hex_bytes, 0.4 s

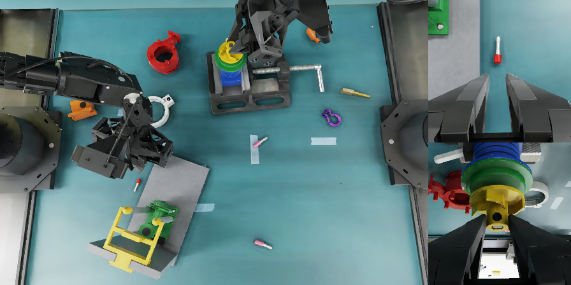R 29 511 316, -51 86 -4, 9 0 -100, 18. L -180 613 87, -17 87 -47, -94 0 34, 14. Camera 673, -2 97 23, 100 2 0

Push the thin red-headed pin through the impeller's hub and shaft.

800800800800800800ED77E57FF8DB800800800D2C
